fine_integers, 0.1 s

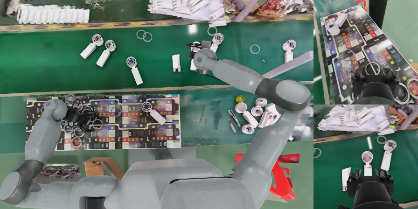R 613 -207 97, 41 -7 -91, -16 -99 0, 59. L 254 384 27, -23 -44 -87, -88 47 -1, 81. Camera 199 36 1237, 13 0 -99, -5 -100 0
61348,-20704,9722,30231,-2383,6589,5860,25387,38372,2743,13727,-22926,3732,8057

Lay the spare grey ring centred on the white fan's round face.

61343,-20704,9716,30235,-2381,6608,5950,25351,38414,1576,13749,-22903,3745,8046
